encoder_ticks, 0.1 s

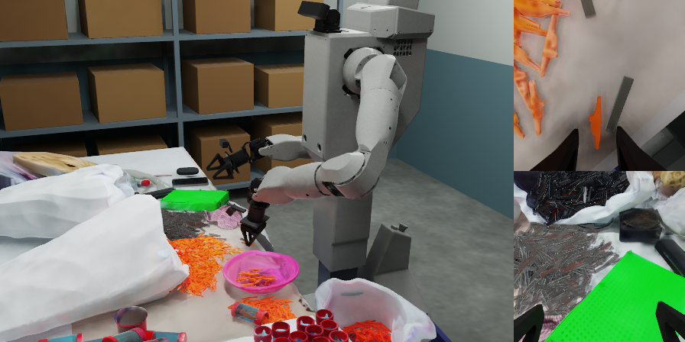R joints 32 -5 -3 126 -4 -26 0, 444 -251 156, 93 0 -37, 1 -100 2, 89. L joints 52 48 -97 -110 91 48 -38, 405 92 15, 15 -14 -98, -71 -71 -1, 31. Camera 951 1708 897, -31 -89 -34, -94 33 0
2408,1997,2009,3480,1997,1751,2053,89,2643,2592,943,795,3086,2589,1618,31

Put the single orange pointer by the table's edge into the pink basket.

2408,1995,2005,3480,1995,1751,2056,89,2641,2590,940,799,3081,2586,1619,28
